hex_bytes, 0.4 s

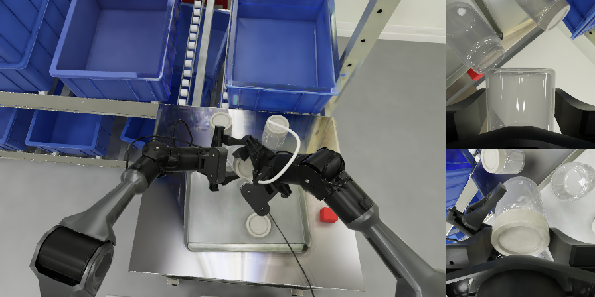R 66 587 272, -44 80 41, 59 60 -54, 73. L 54 635 315, 91 37 20, 10 -65 76, 74. Camera 819, 1 88 48, 100 -1 0

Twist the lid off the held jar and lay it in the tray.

7CE8087887F97FA7FA5547FB7F58098157FC814558
